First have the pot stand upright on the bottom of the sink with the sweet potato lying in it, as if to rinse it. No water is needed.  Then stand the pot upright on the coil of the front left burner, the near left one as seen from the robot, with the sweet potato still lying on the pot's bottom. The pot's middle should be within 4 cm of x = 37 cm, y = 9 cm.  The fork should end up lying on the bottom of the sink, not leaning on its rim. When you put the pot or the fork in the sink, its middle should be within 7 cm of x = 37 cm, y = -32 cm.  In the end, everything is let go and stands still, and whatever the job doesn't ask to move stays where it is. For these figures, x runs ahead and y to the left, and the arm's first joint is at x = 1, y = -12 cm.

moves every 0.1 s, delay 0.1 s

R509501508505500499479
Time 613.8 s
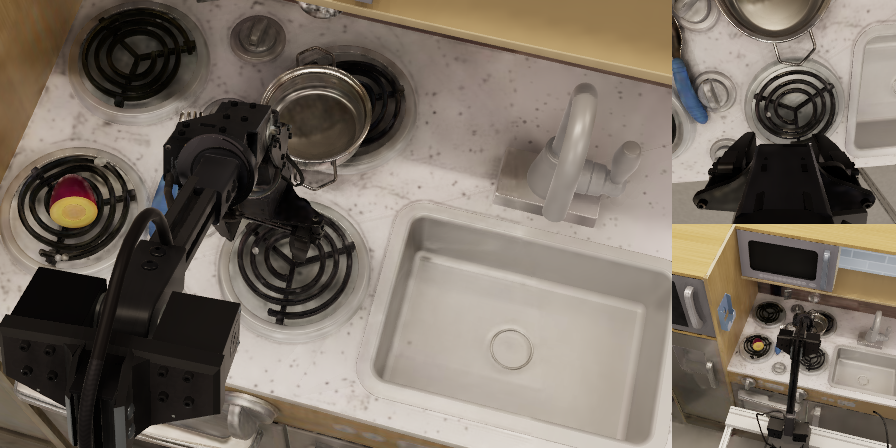C565 R484705345504600498406505532051

R519501516510501499479
R530502530514502498488
R538502539517501498500
R539505542514502498500
R536506541511503499500
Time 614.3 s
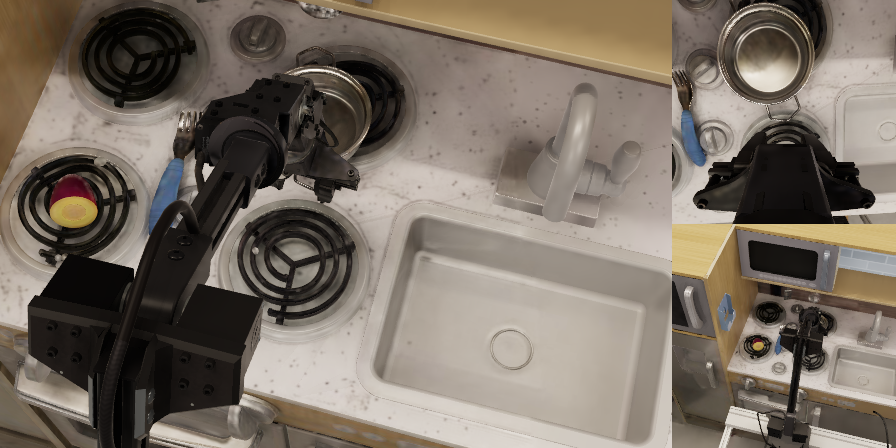C565 R494703361510597522405502531031

R527510531508502500500
R520513521505502501500
R513510508
R508507501
R506503498
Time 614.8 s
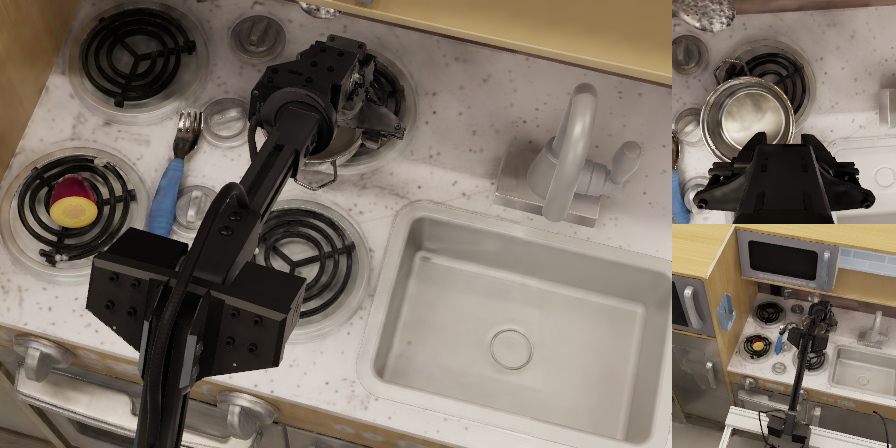C565 R501706371511595530405501532031

R505502499
R505502499
R505502499
R505501499
R503501499
hold
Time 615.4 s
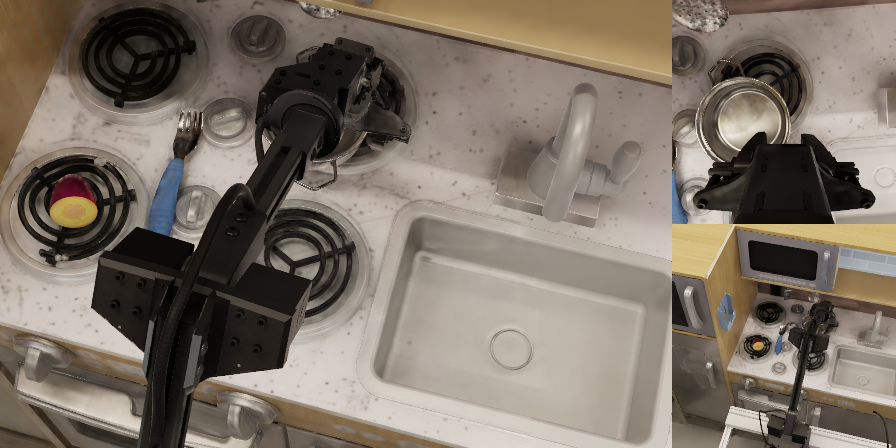C565 R502706371510595530406500533031

hold
hold
R502507505
R505514509
R504520508
R503522505
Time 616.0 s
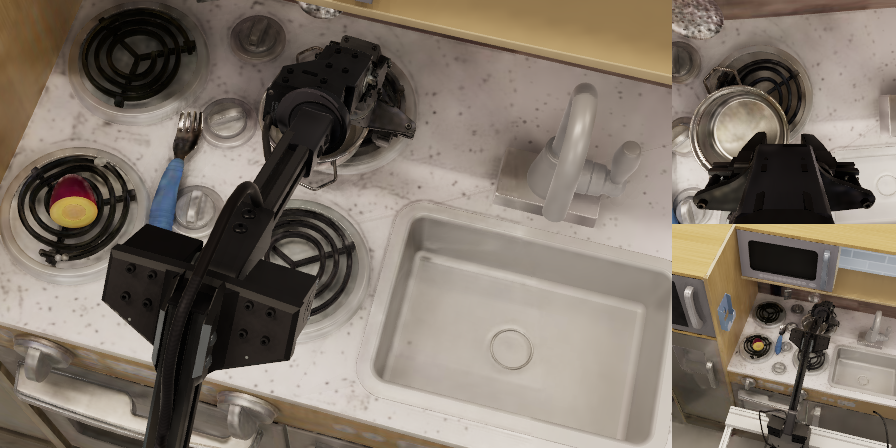C565 R503710374510595531406500533031

R501514502500500500469
R500505500500500500469
R500500500500500500483
R500500499499500500491
R499500499499500500491
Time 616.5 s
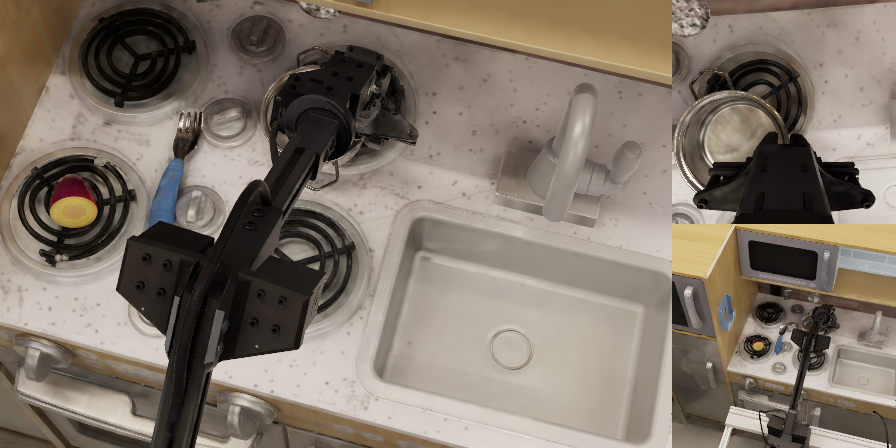C565 R504714375510594531406499533011

R500500499500500500491
R498493491
R496486483
R496484479
R498482482501499499491
R500486491
R501491498
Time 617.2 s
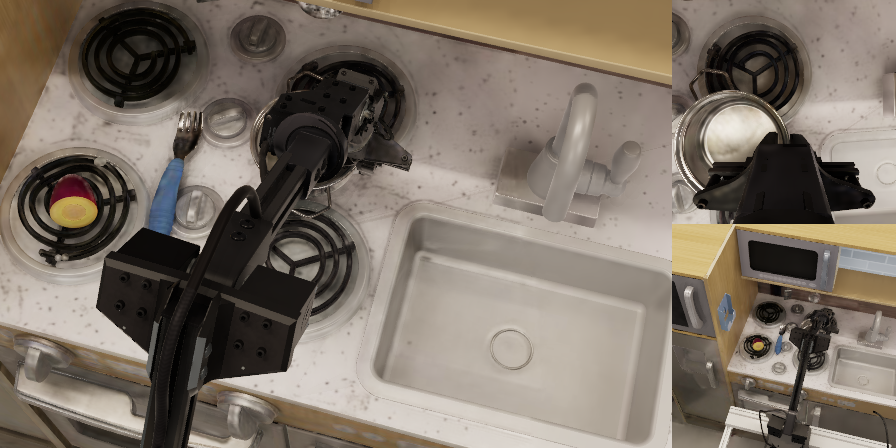C565 R502710366510595529405500532011

R501495501
R501497500
R500496501
R500497501
R500497501
R500498500
hold
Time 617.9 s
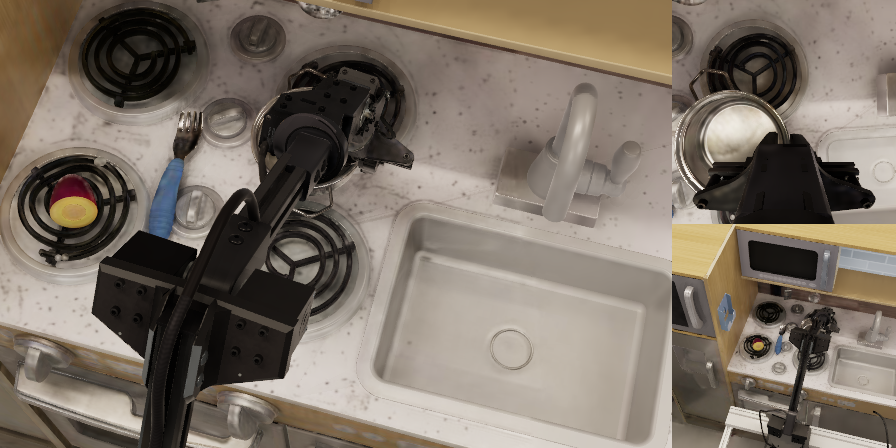C565 R503709366510595530405500532011

hold
hold
R501496490
R502493480500498500491
R506490462500495500491
R510489451501494500491
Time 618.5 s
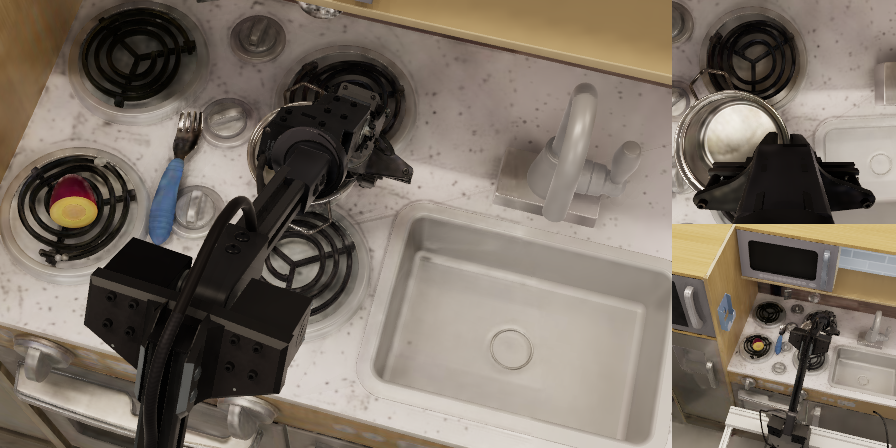C565 R502708359508595531403500526011

R516489443500494500491
R521489443500494500491
R533494453500494500491
R544499464500494500491
R556508478500494501491
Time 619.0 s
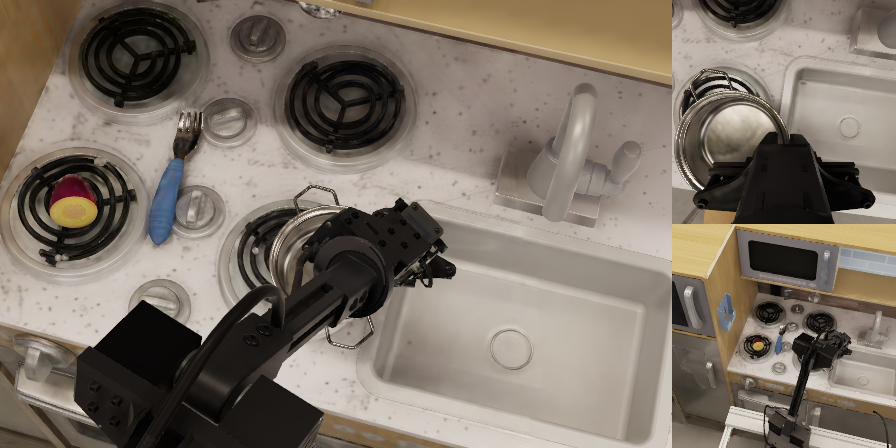C565 R512705335503595532400501508011

R564514488499494502491
R556531496499496502491
R541546498498497502491
R520556501498498503491
R508558504
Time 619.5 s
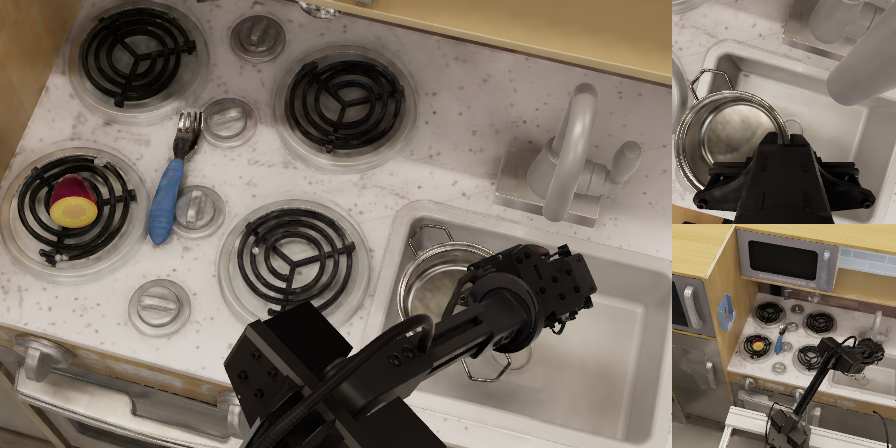C565 R535717335500594533400501497011

R500549504
R498539504
R498529503
R499524503
R497515501499499501521
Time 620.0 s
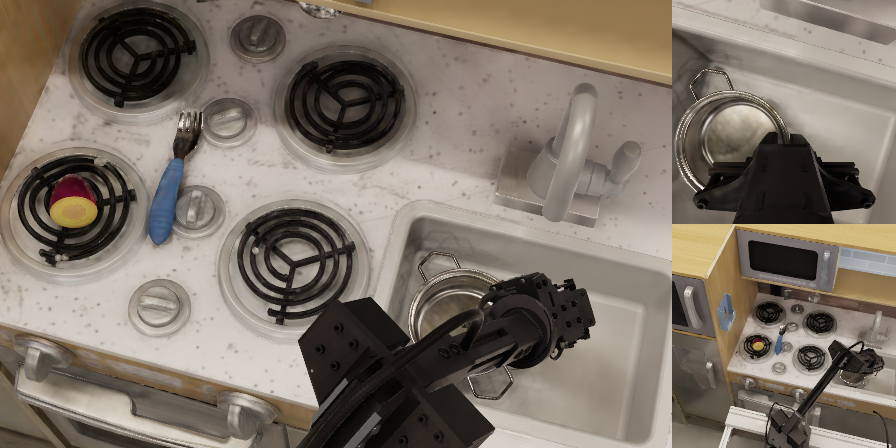C565 R537733337499595533400500499011

R497508501499499500521
R498503501499499500516
R497503501
R497504500
R498503500
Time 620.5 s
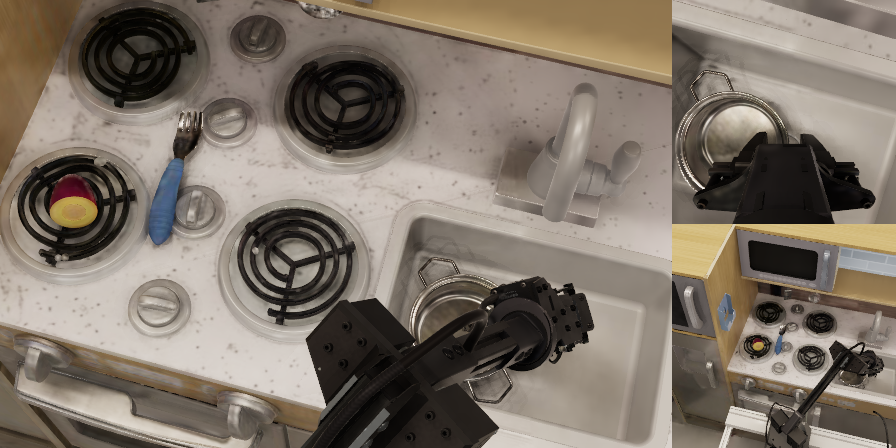C565 R538734337500595533400500499030

R497503500
R497502500
R498501500
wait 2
R499489496
R500477493500501501500
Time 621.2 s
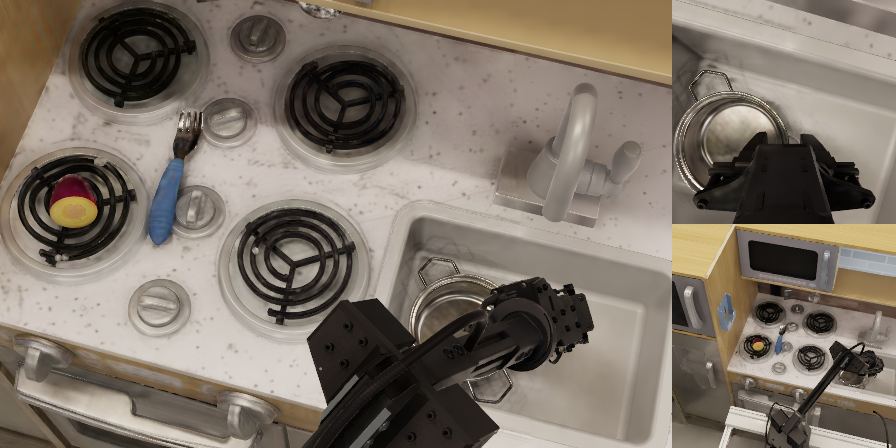C565 R537735337500595532400500499030

R497460492
R499444492500501499500
R481447496499499498521
R462457502499497497521
R446473505498496497512
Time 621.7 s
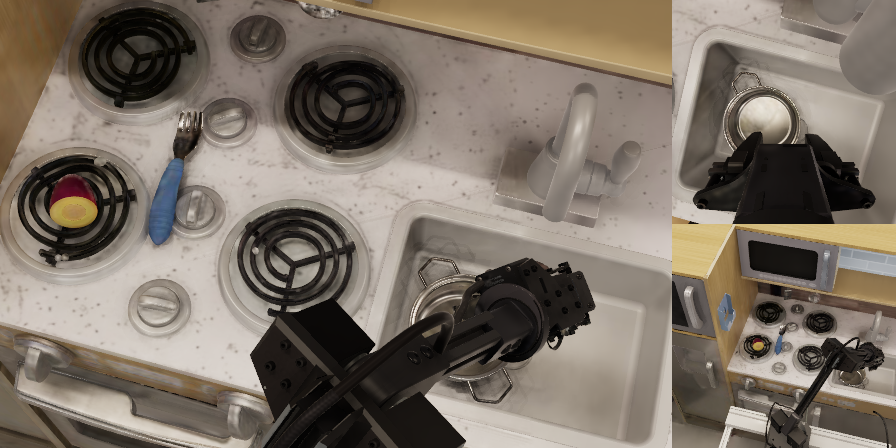C565 R529716333497595530400497500049

R436483511497494497500
R433487512497492498500
R433488512497492499500
R433488514497493498500
R433488515497492498500
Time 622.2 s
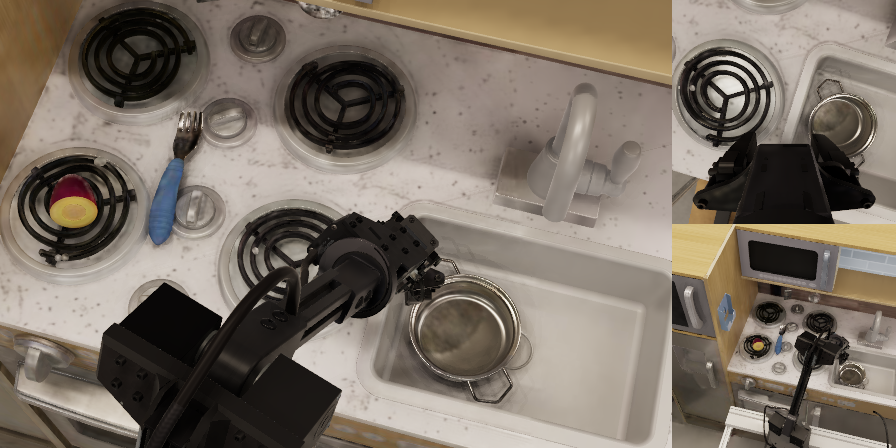C565 R500711337497597522400498496050

R432489517497491498500
R432491517497492499500
R432492519497491499500
R433491521497492498500
R437493520497492499500
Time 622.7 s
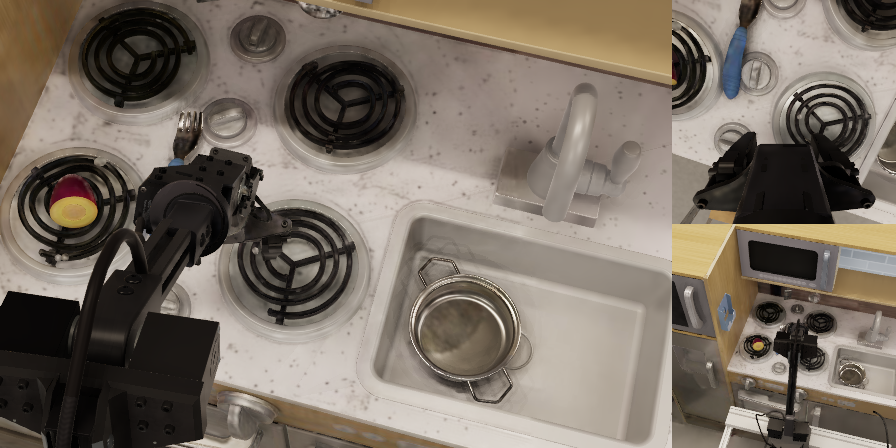C565 R470706347498598517400500490050

R440496517496492499500
R455499512496494499500
R467499509498495499500
R483500503
R494500500
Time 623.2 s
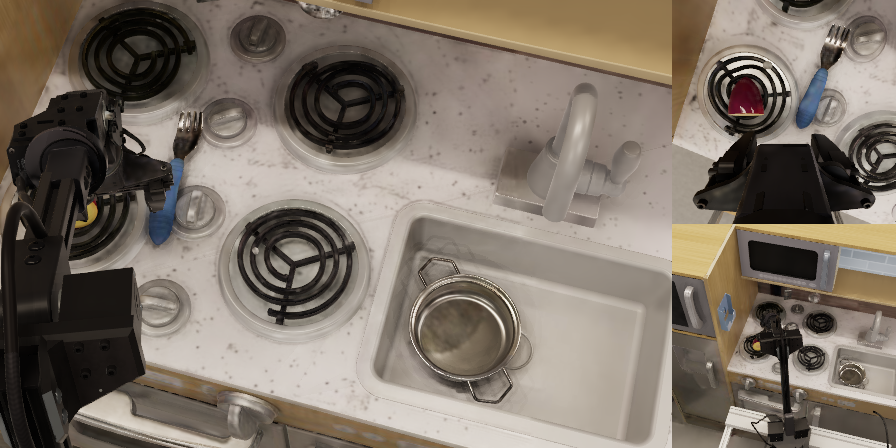C565 R451705353497599513402499482050

hold
hold
hold
R493499503
R485499506499499499500
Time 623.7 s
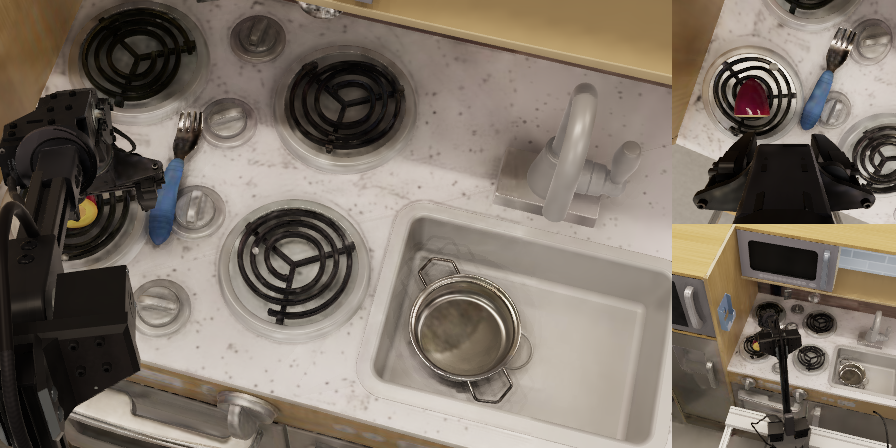C565 R451704353497599512401499483050

R476507509498497499500
R470514511498497499500
R478523508
R486527504
R494524502
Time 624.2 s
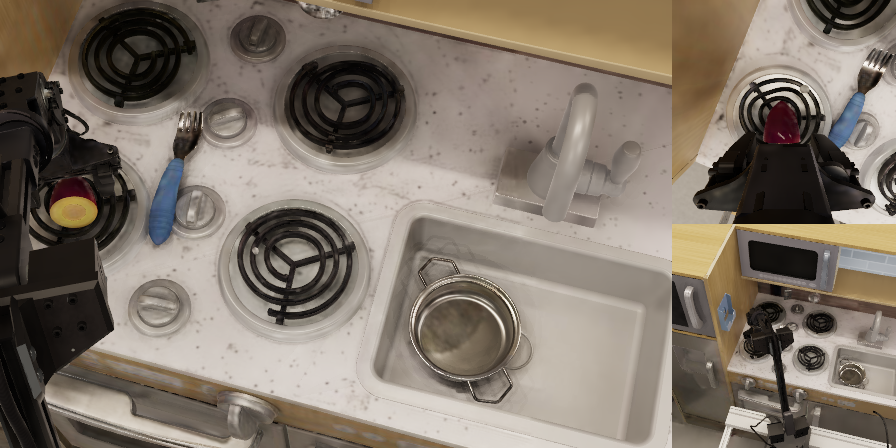C565 R441711357498600509402500480050

R497519503501499500500
R499511502501500500478
R500504501501500500478
R500500501501500500487
R500500502501500500491
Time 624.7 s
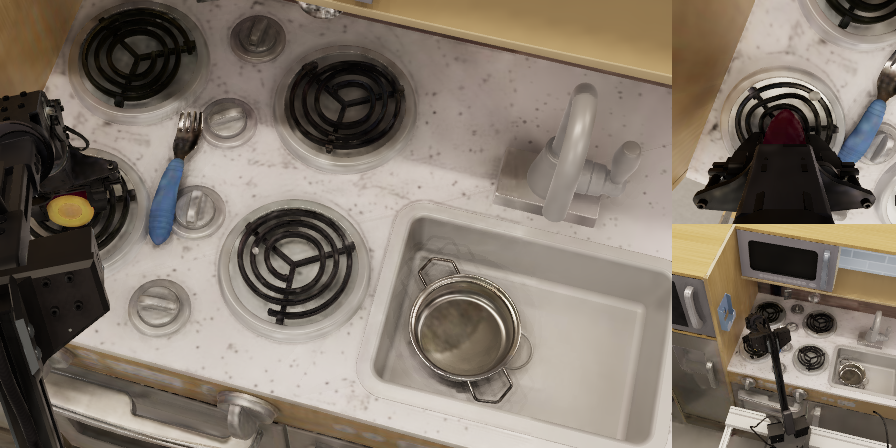C565 R440716358498600509402500480037

R500500501501500500492
R500500501501500500492
R502491500
R504483497
R507481496499502500490
R511479497
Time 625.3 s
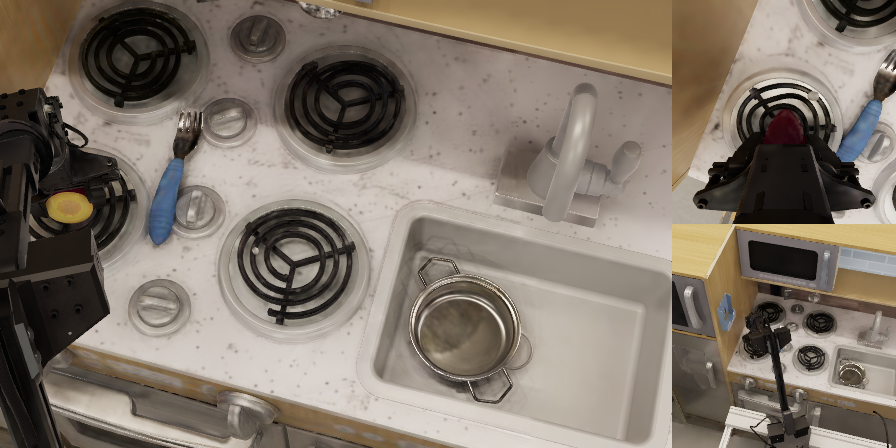C565 R440713357498599510402500480037

R509487499
R504493500
R504497499
R504498500
R504498499
R504498499
R503498500
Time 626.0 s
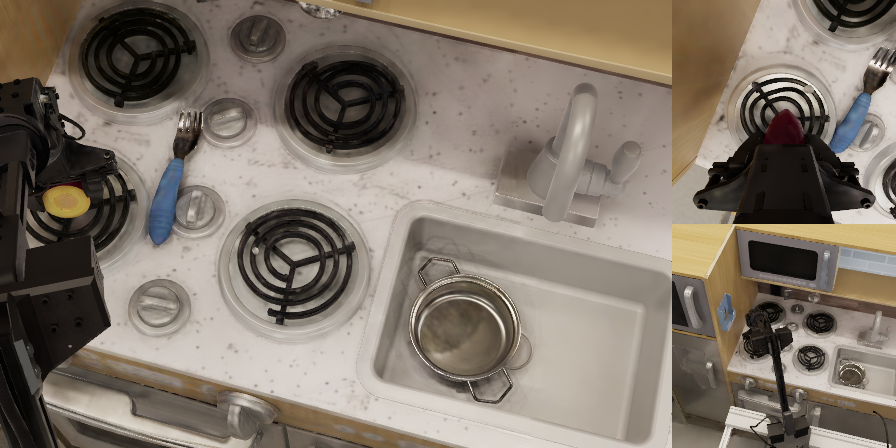C565 R441710357498599510402500480037

R502498500
hold
hold
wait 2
R508494498500503500490
R517487495500505500490
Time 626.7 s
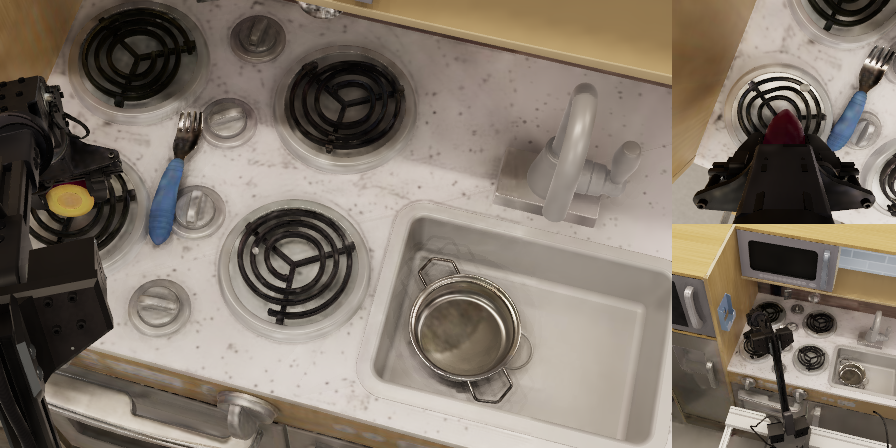C565 R442709356498600509402500481037

R536489490501509500490
R551494487501513501490
R563498486502516501490
R569499486502517501490
R571501485501516500490
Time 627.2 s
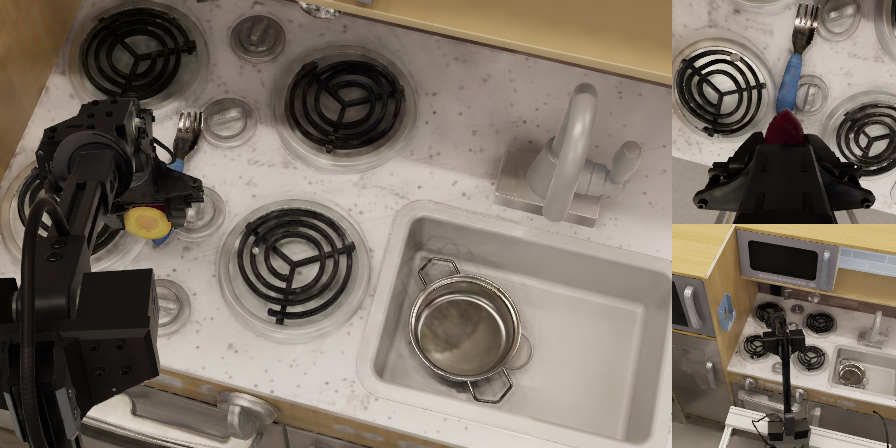C565 R465707349501600509400501500037

R571503484501515500490
R571506483501513501490
R571507483501512501490
R572508482501511500490
R571510481500509501490
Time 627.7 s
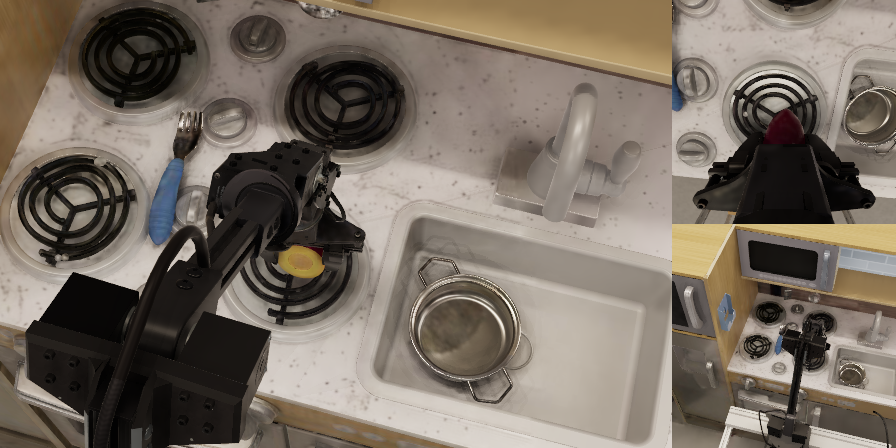C565 R497708340502600509401501516037

R569516482500508501490
R568519483501508500490
R550535487500507501490
R532550493500505501490
R516552498
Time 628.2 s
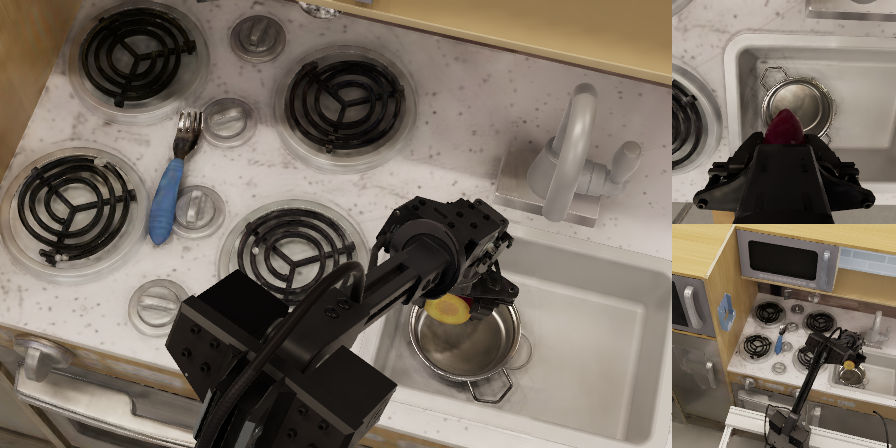C565 R524719335504599510403501524037

R507547501
R504535502
R501528501
R500516501500500500514
R500507501501500500510
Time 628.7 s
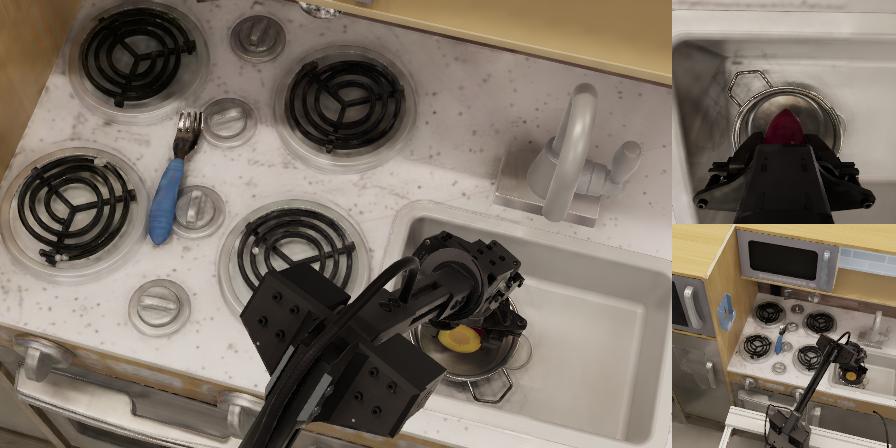C565 R525734335502600508403500524039

R501503502501500500506
R500502503
R500503502
R500502501
R500502500
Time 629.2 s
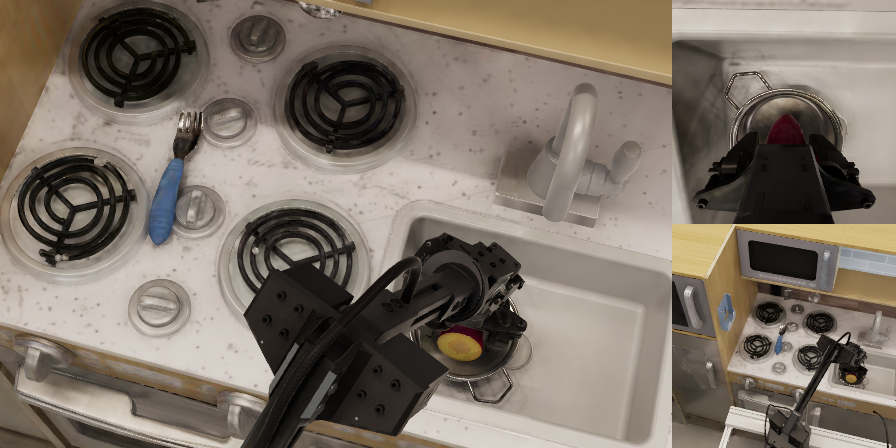C565 R526735335502600509403500524046

hold
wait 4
R499487500
R497475500499499500500
R492456503
R487443505
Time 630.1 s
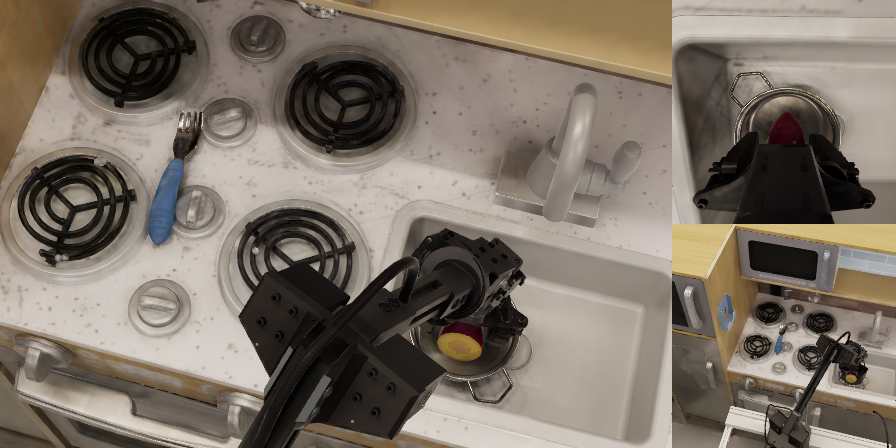C565 R525728335501600509403499524046

R468451518501498498482
R450465527502496497482
R434482531501493498490
R429491532500492499500
R430494532500493499500
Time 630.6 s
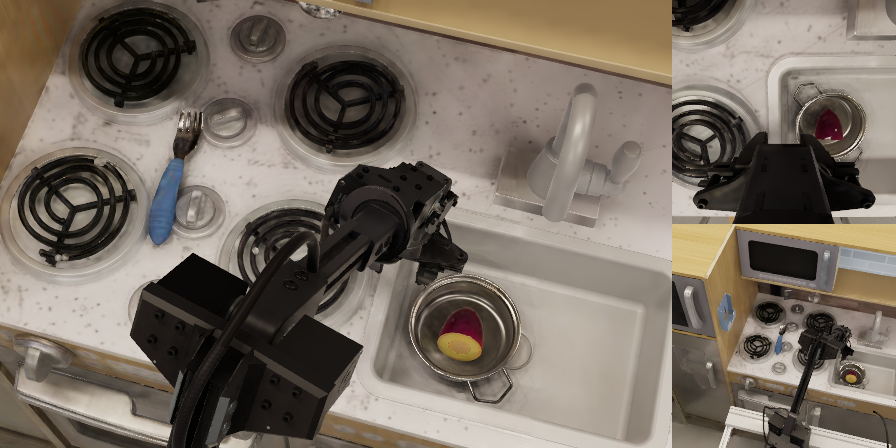C565 R505714346502599512403499526029

R430495531501493499500
R428496530501492498500
R429496529500493498500
R431497527500493499500
R434500524500493499500
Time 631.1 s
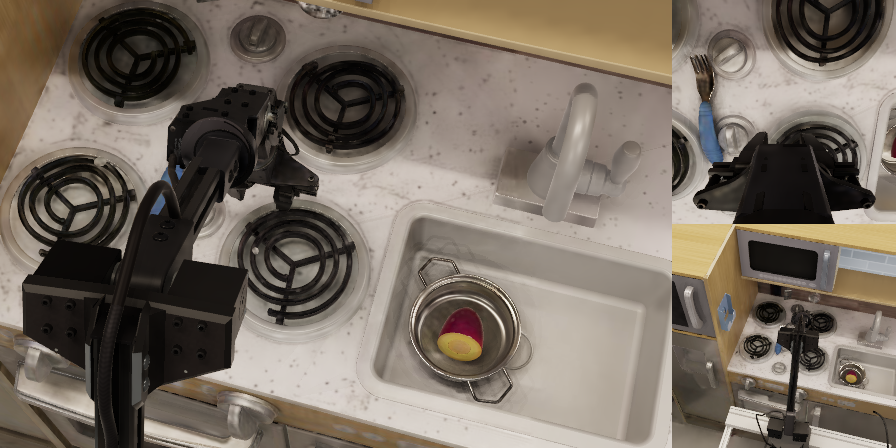C565 R476711361502599515402499522029

R450506517499494498500
R464511511499495498500
R482510503498497498500
R492505498498498498500
R496501498
